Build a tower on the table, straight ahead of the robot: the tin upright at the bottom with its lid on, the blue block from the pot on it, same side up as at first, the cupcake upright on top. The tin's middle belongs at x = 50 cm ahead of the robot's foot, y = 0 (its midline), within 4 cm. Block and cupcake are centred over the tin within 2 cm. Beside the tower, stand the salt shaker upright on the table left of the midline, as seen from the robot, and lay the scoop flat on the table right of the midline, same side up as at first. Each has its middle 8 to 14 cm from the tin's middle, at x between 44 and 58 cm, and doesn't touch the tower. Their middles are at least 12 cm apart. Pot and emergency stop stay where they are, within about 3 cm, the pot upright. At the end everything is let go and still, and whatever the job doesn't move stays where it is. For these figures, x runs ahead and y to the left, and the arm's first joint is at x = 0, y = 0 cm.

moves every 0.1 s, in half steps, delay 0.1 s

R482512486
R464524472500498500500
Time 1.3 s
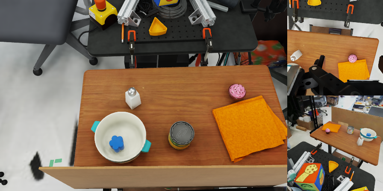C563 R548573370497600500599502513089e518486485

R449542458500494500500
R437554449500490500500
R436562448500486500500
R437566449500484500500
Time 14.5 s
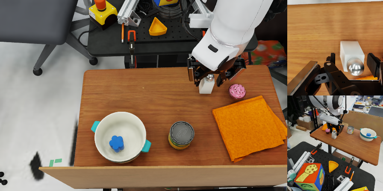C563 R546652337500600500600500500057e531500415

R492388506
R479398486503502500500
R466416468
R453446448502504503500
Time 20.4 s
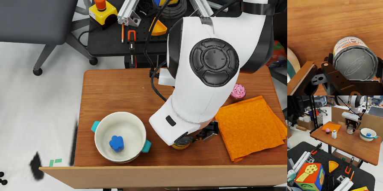C563 R524655297500600500599500487064e525520394

R500466520
R499476518
R499484516
R498490511
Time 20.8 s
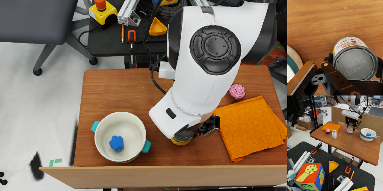C563 R524652299501600500599499487064e525517396

R499496506
hold
hold
hold
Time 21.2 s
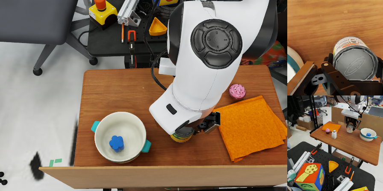C563 R524651300500600500599500487064e525515397

hold
hold
hold
hold
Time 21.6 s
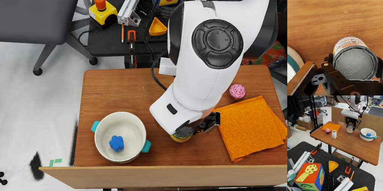C563 R524651300500600500599500487064e525515398

R499502496
R499500496
R499500496
R496486515
R492474536
R486468565
R483466590
R483472608
R482478613
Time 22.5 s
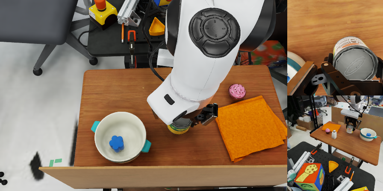C563 R522648307500600502599501487064e524511401

R483486618
R483492618
R485500611494500499490
R487504600494498499490
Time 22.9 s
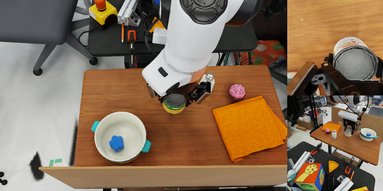C563 R520648322500600503599501486064e523504408

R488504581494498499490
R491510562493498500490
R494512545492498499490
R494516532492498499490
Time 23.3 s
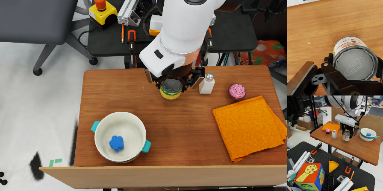C563 R518650333500600503599501486064e522500412

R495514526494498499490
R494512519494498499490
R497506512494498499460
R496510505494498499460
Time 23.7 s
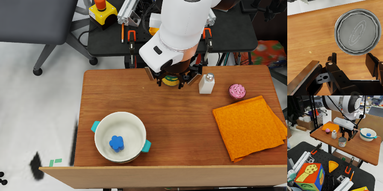C563 R518653337499600503599501486049e522500412

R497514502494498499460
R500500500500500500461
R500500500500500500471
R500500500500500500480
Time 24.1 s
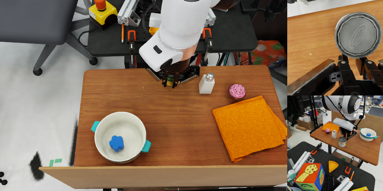C563 R518654337499600503599501486015e522500412

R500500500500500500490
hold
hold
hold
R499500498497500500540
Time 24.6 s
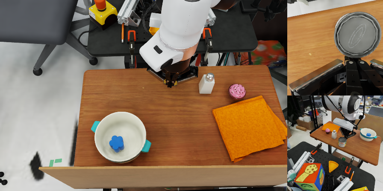C563 R518654337499600503599501486000e522500412

R499498498494500499540
R499498498493500498540
R502498499493500498540
R501500502496500498540
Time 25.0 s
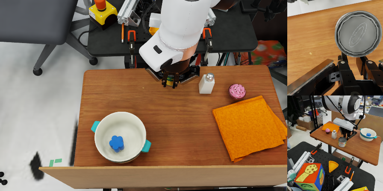C563 R518653337499600502599501486026e522500412

R501500502496500498540
R501498502496500498540
R501498502496500498540
R503502518499500498531
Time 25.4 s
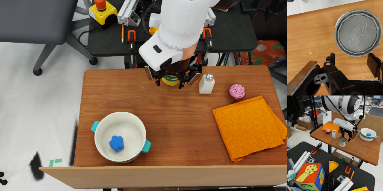C563 R518654337499600501599501485063e522500412

R506504528499498498522
R510506543499498498513
R513506550
R514504549
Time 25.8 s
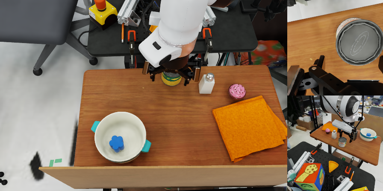C563 R518655340499600500599501485090e522500413

R515500546
R512496533
R511494522
R510494510
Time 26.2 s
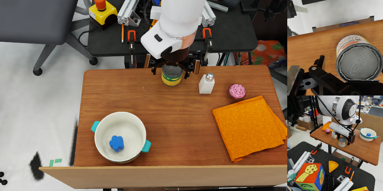C563 R519657347500600500599500486090e522499414

R508494504
R508494501500500500460
R507494500500500500460
R507494500500500500460
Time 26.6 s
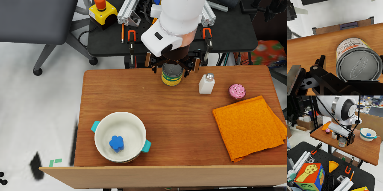C563 R519657348500600500599500486082e522498415

R507494500500500500460
R506496501500500500460
R503498500500500500460
R500480500500502500460
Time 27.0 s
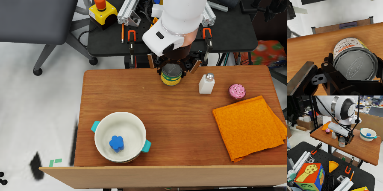C563 R520656348500600500599500486064e522498416

R499460496500502500460
R499462498
R498470501
R496484505
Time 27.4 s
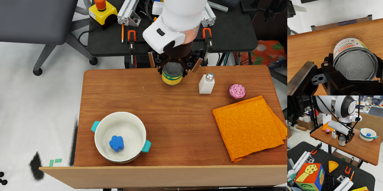C563 R520653346500600498599499486064e522496418

R496494508
R493500508
R495500506
R495500504
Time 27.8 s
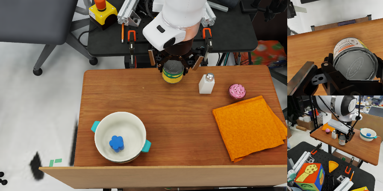C563 R520651347501600499599499485064e522495419

R496498501
hold
R498498497
R499498496
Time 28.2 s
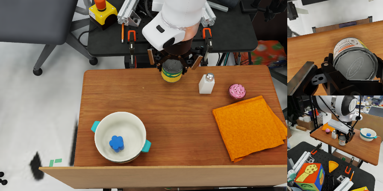C563 R520651348500600500599500485064e522495419

hold
hold
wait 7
R496500478
R491496462
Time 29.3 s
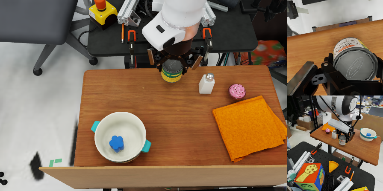C563 R520651347500600500599500486064e522495420

R488496454
R486510455
R486522461
R486532468
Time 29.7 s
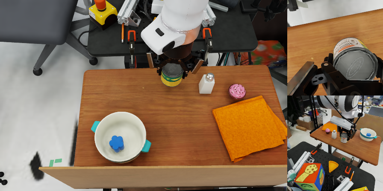C563 R519648342500600499599500485064e522496419

R490534473
R493530478
R495530484
R499530488
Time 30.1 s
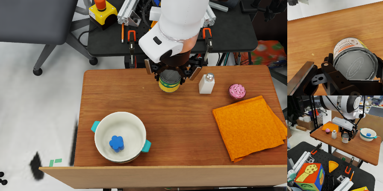C563 R518651338499600500599501484064e522498415

R500532493
R501532494
R501528494
R501522492
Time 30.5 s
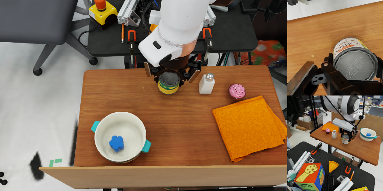C563 R517653339498600501599502484064e522499413

R502518489
R502514489
R503514490
R503514490
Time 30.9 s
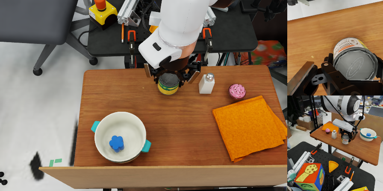C563 R517654338498600501599502484064e522500413

R501514492
R501510494
R500506497
hold
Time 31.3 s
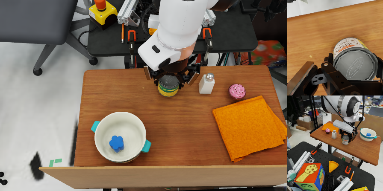C563 R517656338500600500599500485064e522501411

hold
R502496499
hold
hold
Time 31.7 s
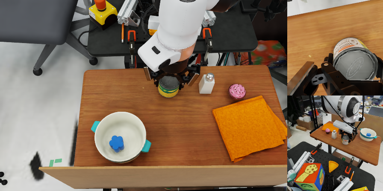C563 R517656337500600500599500486064e522501411

hold
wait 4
R500498503500500500526
R500498503500500500526
R500496503500500500526
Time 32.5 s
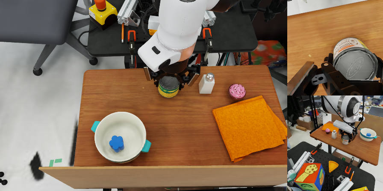C563 R517656337500600500599500486067e522501411

R500496503500500500519
R500468507500500500510
R500438510
R499422528
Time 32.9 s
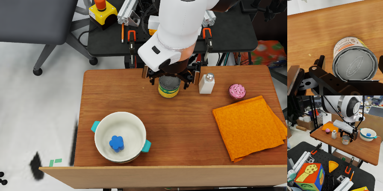C563 R518655336500600499599500486090e522500412

R494418549504500499500
R492434576508502501500
R489452596511504502500
R487472607513506500500
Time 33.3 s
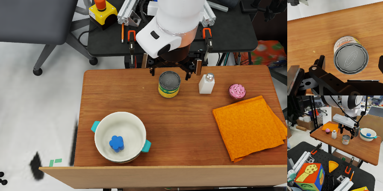C563 R517645340501600500599499485090e520495420

R487484612513508500500
R488492614514510502500
R488496614514512502500
R488498611516512501500
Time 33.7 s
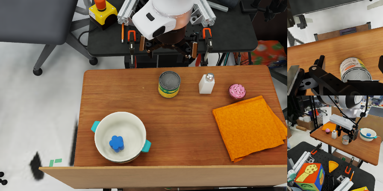C563 R516644354503600506598498482090e519491428

R488498611516512501500
R487498610514512499500
R486500608514514499500
R486500608514514499500
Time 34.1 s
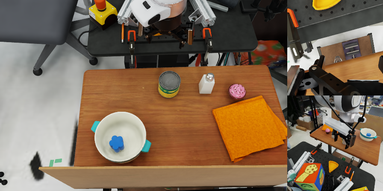C563 R515645369504599513597499478090e517488433

R486502608512514499500
R489498578510512500500
R491496572507510500500
R492496563506510501500
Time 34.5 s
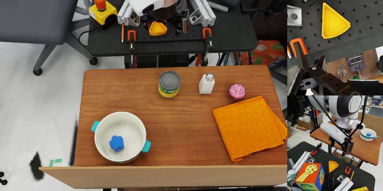C563 R513647382506598519596499473090e516487438

R491498562506508501500
R493496550506508501500
R492496543503506500500
R492494536501506502500
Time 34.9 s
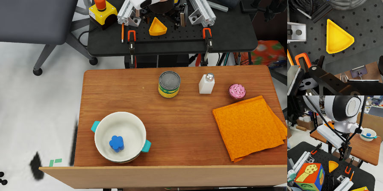C563 R513648390508597522596499471090e515486441

R492494533
R491494532
R490496527
R489496526500504503500
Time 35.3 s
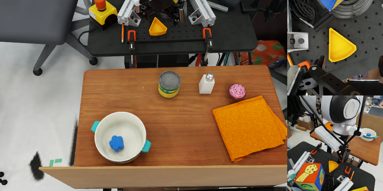C563 R513648394509597523595499470090e515485443

R490496523
R490498520
R491496514
R490496510
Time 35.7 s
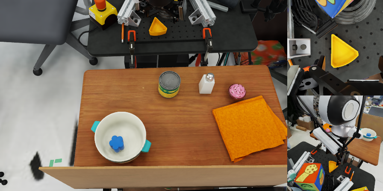C563 R513648397509597524595499469090e514485444

R491496504
R490496503
R491496502
R491498502
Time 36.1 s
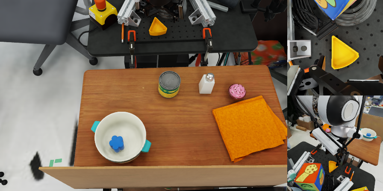C563 R512648398509597524595499469090e514485445

R492498503
R496498501
hold
hold
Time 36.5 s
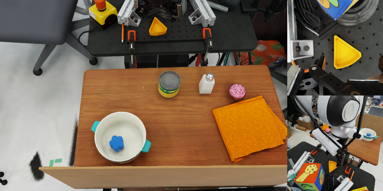C563 R511648398508597523595500468090e514485446

hold
hold
hold
R499522496
R498542491
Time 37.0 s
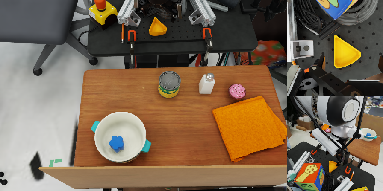C563 R511647398508597522595500468090e514485446

R500562493
R500578497
R502576499507496500500
R503568498507494500500
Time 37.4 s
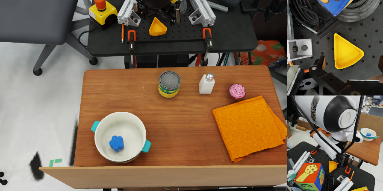C563 R511653398508598520594499466090e515486439

R502552493504494499500
R504538492504494499500
R502528493
R502520493
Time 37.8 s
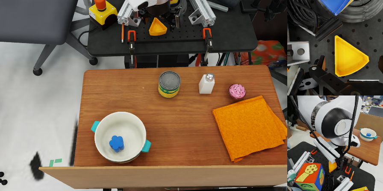C563 R511658398507597522594501467090e516489430

R502516493
R504516495
R504516495500498497460
R504516495502498496460
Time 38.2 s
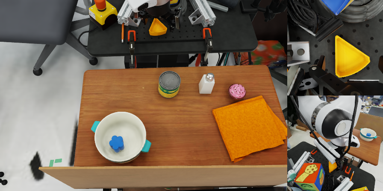C563 R511659398507597522595501467088e516490429

R504516495503496498460
R502514496503496498460
R504514495503496498460
R504514495502498499460
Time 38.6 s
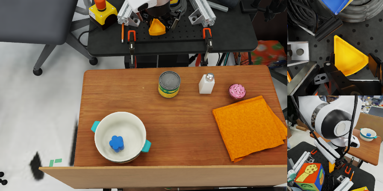C563 R511659398507597522595500468058e516490429

R503484498502498499460
R503454500502498499460
R494432479502500499460
R490412457
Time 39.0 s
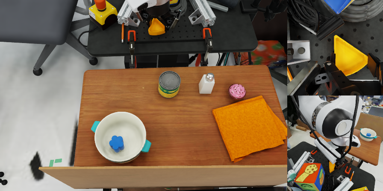C563 R510658398507597522595501469056e516489431

R494426459
R500450473
R504474492
R505488504506502501490
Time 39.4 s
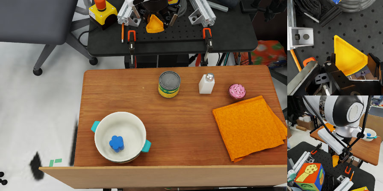C563 R509649392508598520595499468056e514486441

R505494506506502501490
R504494505506502501490
R503494500
R503494498
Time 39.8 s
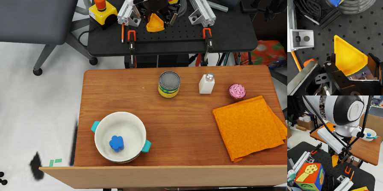C563 R509648393508597522594500467056e514486441

R502496496
hold
hold
hold
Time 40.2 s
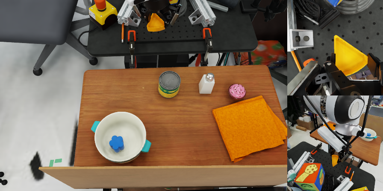C563 R509648393508597523594500467056e514486442

hold
R496484488
R491466474
R483462450500502500490
R477464432500506500490
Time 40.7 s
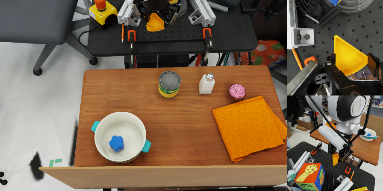C563 R509646391508597523594501467056e514485443

R473478420502508499490
R469492416502508499490
R468506414504510499490
R467520412504510499490
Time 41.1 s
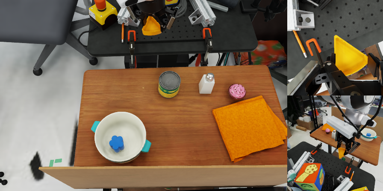C563 R505639380508597522593500464056e513486442

R469530411506510498490
R469536408506508498490
R469540408506508498490
R471542407508508497490
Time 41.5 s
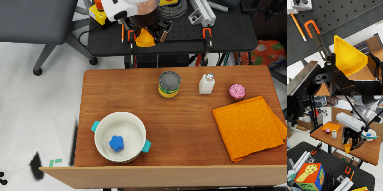C563 R501639367508597522591501459056e514488433

R472546409506508495490
R473548408506508495490
R475552406504506495490
R476556408504506495490
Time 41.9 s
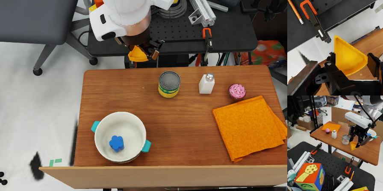C563 R496641355509597523588503454056e514494422

R480562413504504495490
R484564422504504492490
R489560436504502492490
R494562449502500493490
